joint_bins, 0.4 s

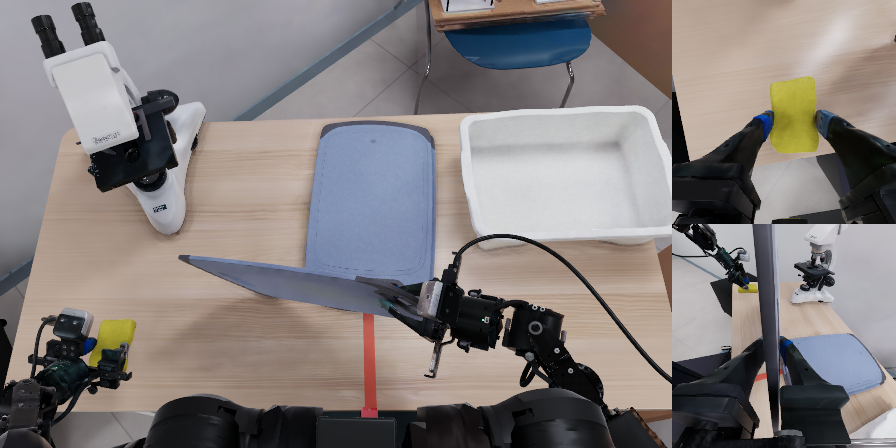R joints -16 43 -11 117 20 45 -5, 208 -27 252, 32 90 -30, 95 -29 13, 7. L joints 30 -66 6 57 -54 -34 -2, 186 435 87, 58 -11 -81, -18 -98 1, 51. Camera -3 1 994, 40 5 -91, -1 -100 -6

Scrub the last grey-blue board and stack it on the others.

143 144 103 116 51 109 193 0 126 123 139 128 121 131 123 27
